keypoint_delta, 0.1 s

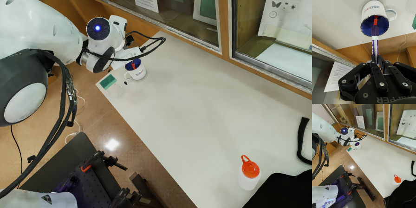R -338 491 723, -19 72 67, -96 2 -29, 14. Camera 700, -28 78 56, 94 33 0

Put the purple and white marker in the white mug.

R500508514494497499520496509
